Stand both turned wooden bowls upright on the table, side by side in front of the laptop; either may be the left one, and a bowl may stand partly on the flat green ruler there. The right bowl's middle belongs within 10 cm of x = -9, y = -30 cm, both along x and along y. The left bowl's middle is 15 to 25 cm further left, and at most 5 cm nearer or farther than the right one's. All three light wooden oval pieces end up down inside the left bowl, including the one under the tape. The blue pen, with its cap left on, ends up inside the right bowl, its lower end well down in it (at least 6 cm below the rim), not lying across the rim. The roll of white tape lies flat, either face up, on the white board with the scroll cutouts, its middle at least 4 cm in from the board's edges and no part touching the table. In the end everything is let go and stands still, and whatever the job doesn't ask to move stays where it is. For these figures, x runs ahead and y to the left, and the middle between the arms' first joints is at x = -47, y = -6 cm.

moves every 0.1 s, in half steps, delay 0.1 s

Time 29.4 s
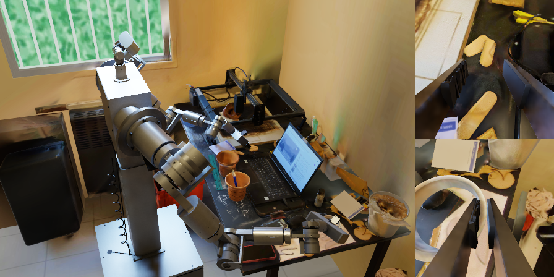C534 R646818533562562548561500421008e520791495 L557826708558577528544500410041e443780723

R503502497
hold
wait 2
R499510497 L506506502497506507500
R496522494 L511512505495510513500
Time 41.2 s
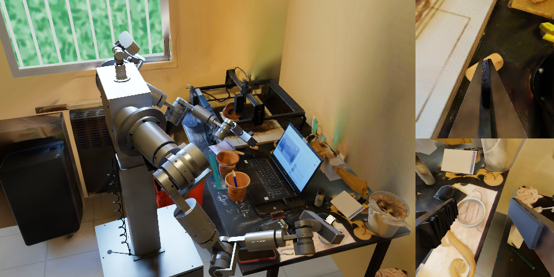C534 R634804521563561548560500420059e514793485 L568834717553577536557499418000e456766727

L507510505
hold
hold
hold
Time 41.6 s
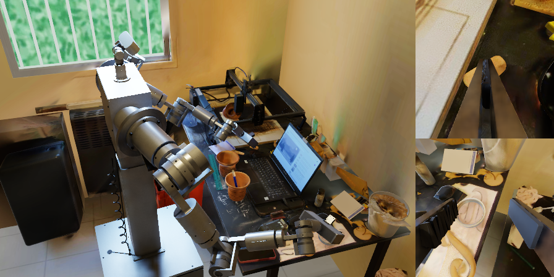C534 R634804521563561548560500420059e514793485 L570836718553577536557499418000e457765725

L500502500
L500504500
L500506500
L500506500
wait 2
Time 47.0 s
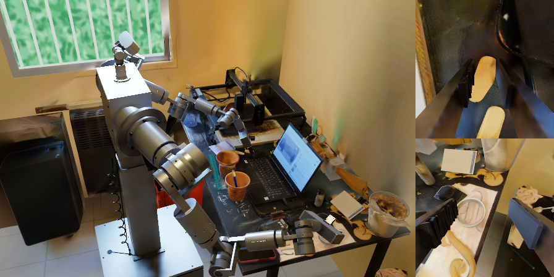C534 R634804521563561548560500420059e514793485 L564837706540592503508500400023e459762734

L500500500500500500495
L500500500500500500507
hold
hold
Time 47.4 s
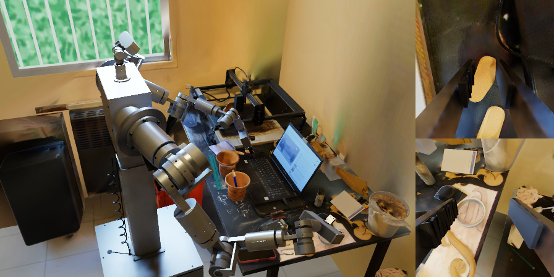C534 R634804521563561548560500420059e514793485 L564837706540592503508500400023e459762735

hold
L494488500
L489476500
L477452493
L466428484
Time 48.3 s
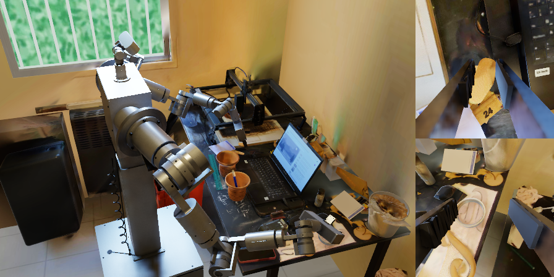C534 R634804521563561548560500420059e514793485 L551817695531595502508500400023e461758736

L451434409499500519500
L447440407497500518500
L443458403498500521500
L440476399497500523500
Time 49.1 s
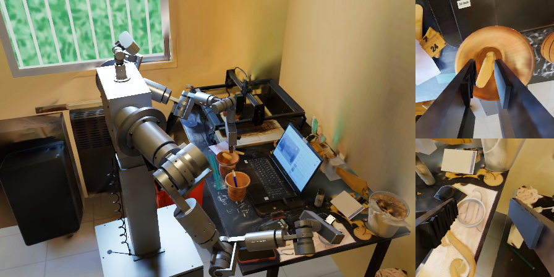C534 R634804521563561548560500420059e514793485 L528802658502600500507499400020e467746709

L491500485501500503507
L498500495
L500500500500500500507
hold
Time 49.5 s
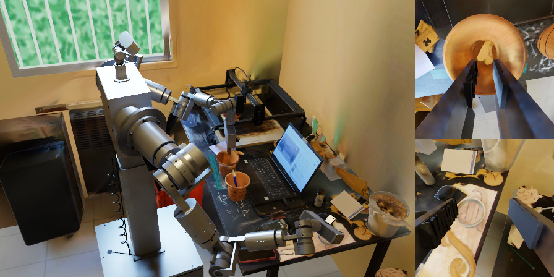C534 R634804521563561548560500420059e514793485 L526802655500600500507500400017e467745705

L500500500500500500507
hold
L500500500500500500507
hold
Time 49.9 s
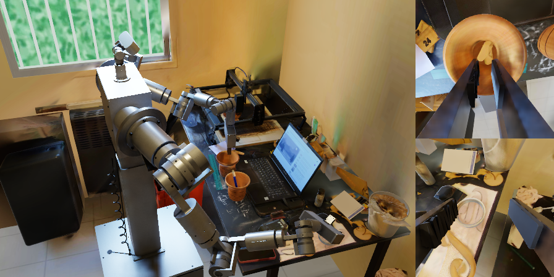C534 R634804521563561548560500420059e514793485 L526802655500600500507500400013e467745705

L500500500500500500507
hold
L500500500500500500507
hold
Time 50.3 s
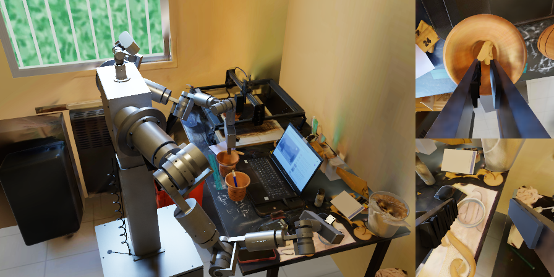C534 R634804521563561548560500420059e514793485 L526802655500600500507500400010e467745705

L500500500500500500507
hold
L500500500500500500507
hold
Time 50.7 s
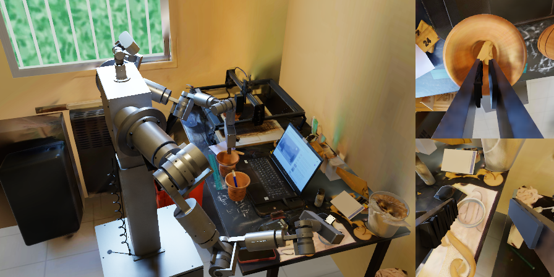C534 R634804521563561548560500420059e514793485 L526802655500600500507500400006e467745705

L500500500500500500507
hold
L500500500500500500507
hold
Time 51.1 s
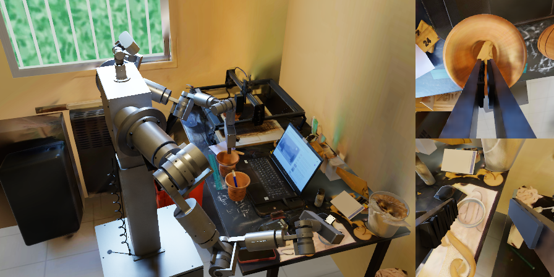C534 R634804521563561548560500420059e514793485 L526802655500600500507500400003e467745705

L500500500500500500507
hold
L500500500500500500507
hold
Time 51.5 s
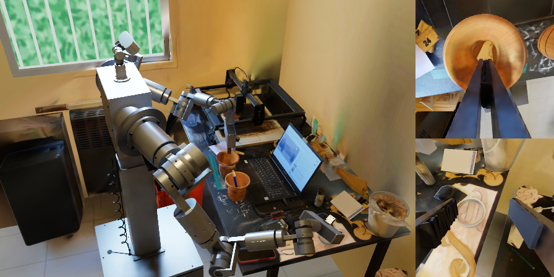C534 R634804521563561548560500420059e514793485 L526802655500600500507500400000e467745706

L500506500501506498514
L498514499500514496507
L496530500499528493504
L495542502497542490506
L495552502497550486514
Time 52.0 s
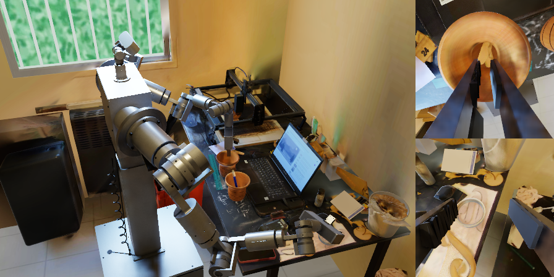C534 R634804521563561548560500420059e514793485 L526807654505600499490499401012e466749709

L495558502498552484511
L495560502499534491506e486530535
L497560503499518497500e490520520
L501550503501508498500
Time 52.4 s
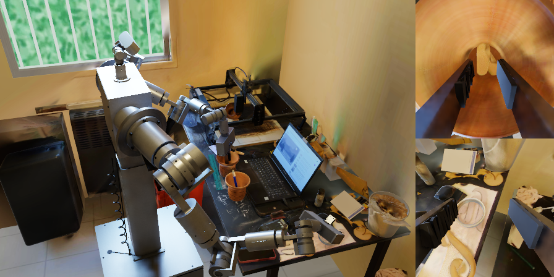C534 R634804521563561548560500420059e514793485 L525819654512599494460500408027e462757716

L502546501
L501532498
L498520499
L498508499
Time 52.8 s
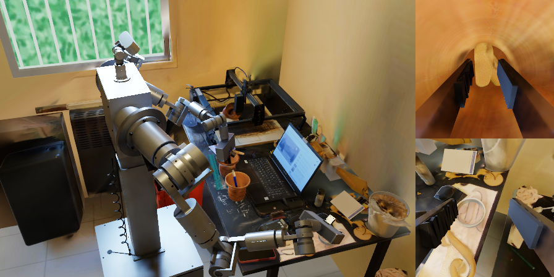C534 R634804521563561548560500420059e514793485 L526827654513599494458500409028e460760716

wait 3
L501502503
L501504503
L501504503
hold
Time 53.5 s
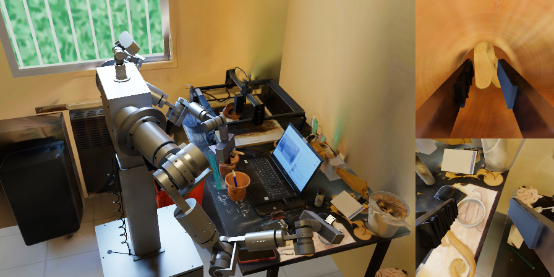C534 R634804521563561548560500420059e514793485 L526828655513599494458500409028e460760716

L500504500
L500504500
L500504500
L500502500500500500495
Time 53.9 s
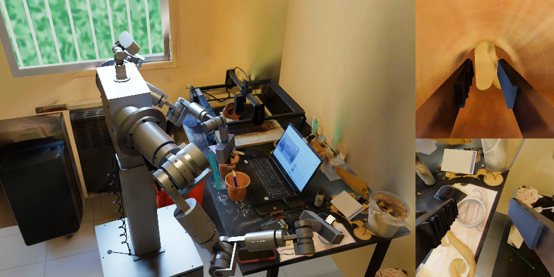C534 R634804521563561548560500420059e514793485 L526829655513599494458500409028e460760716

L500502500500500500495
L500502500500500500493
L497500501500500500493
L497500501500500500493
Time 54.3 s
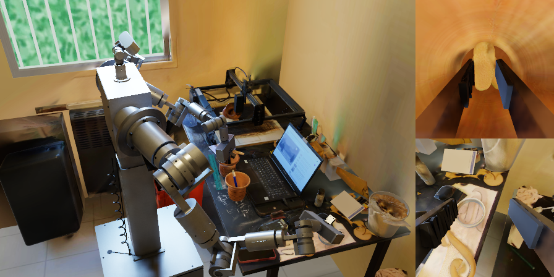C534 R634804521563561548560500420059e514793485 L526829655513599494458500409023e460760716

L500502500499500502495
L500500500499500502495
L500500500500500500507
hold
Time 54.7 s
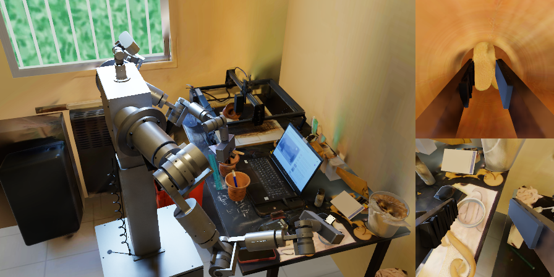C534 R634804521563561548560500420059e514793485 L526829655512599494458500409023e460760716

hold
hold
L497484501
L497468501
L498462499
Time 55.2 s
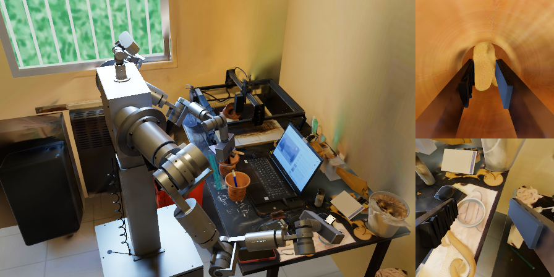C534 R634804521563561548560500420059e514793485 L525827655512599494458500409023e460760716

L498464499
L500480500
L500494500
hold
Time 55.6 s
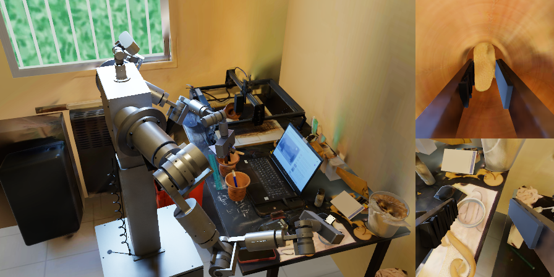C534 R634804521563561548560500420059e514793485 L525821655512599494458500409023e462758717

hold
L500510500
L500520500
L500526500
L500530500
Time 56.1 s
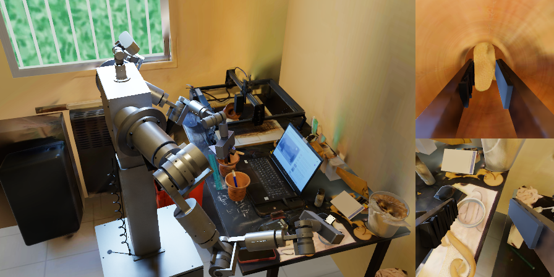C534 R634804521563561548560500420059e514793485 L525824655512599494458500409023e461759717

L498524499
L498516499
L498508499500500500514
L499502502500500500506
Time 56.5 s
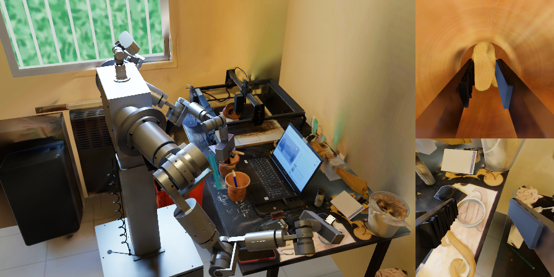C534 R634804521563561548560500420059e514793485 L525828655512599494458500409027e460760716

hold
hold
hold
hold
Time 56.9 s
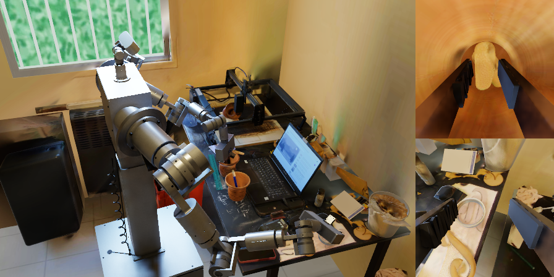C534 R634804521563561548560500420059e514793485 L525829655512599494458500409029e460760717

L500484500
L500468500
L501434498
L501406498
L509416515
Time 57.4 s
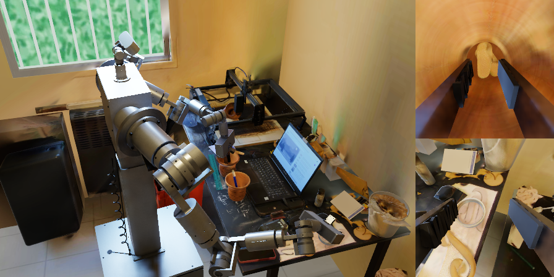C534 R634804521563561548560500420059e514793485 L525818655512599494458500409029e462757718

L515432532
L526462569500500496506
L535490599498502495506
L540508614498502495507
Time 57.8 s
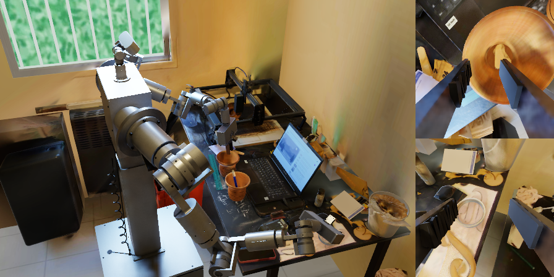C534 R634804521563561548560500420059e514793485 L529806666514599493458500409034e465753726

L544518620498500495506
L546542614497500497500
L552562604
L548574583499498497500e484518517
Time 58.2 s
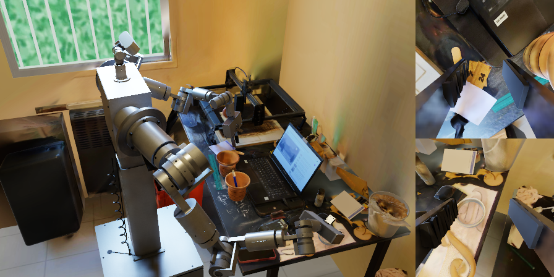C534 R634804521563561548560500420059e514793485 L539813690517598491457499410040e462755741

L542576565e487520501
L524556540
L514532523
L507516509
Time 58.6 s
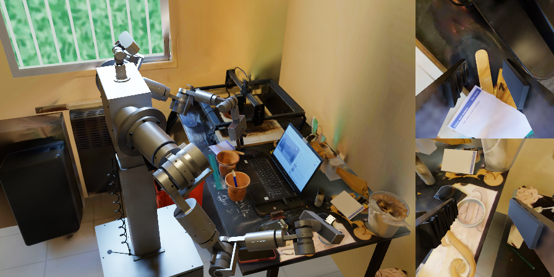C534 R634804521563561548560500420059e514793485 L547826702518598491457499410040e460758743

hold
hold
hold
L500506500500496500500
L500514500501488503500
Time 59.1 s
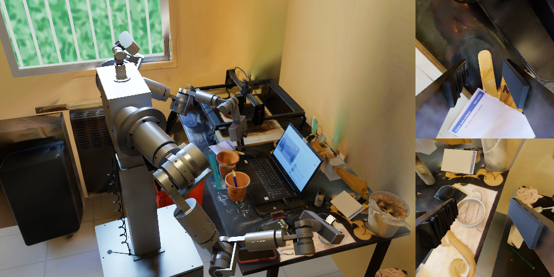C534 R634804521563561548560500420059e514793485 L547828703518598491458500409040e460758742

L498528499502480505489
L499540497502476505489
L501536498501486503500
L503528497
